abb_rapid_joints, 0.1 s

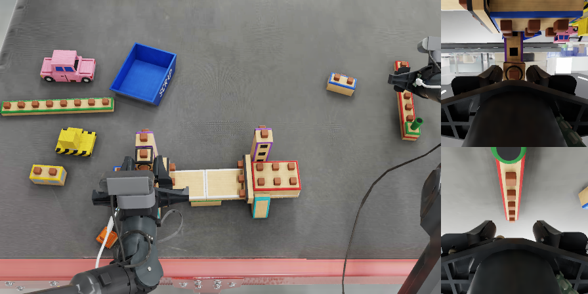R joints -27 127 -105 29 29 -37, 566 -502 74, 71 -9 -70, 14 99 1, 54. L joints -56 88 -38 -80 -59 46, 326 101 142, 96 2 -26, -2 100 1, 34. Camera -6 -4 840, 46 -5 -88, -4 -100 3
T_ROB_R: MoveAbsJ [-27.5,127.3,-104.8,29.1,29.1,-37.2], vmax, fine, tool0;
T_ROB_R: g_MoveTo 54.0;
T_ROB_L: MoveAbsJ [-56.4,88.5,-38.0,-79.5,-59.1,46.2], vmax, fine, tool0;
T_ROB_L: g_MoveTo 33.6;

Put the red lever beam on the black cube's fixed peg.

T_ROB_R: MoveAbsJ [-27.3,129.0,-105.9,29.3,28.3,-37.8], vmax, fine, tool0;
T_ROB_R: g_MoveTo 53.5;
T_ROB_L: g_MoveTo 32.5;
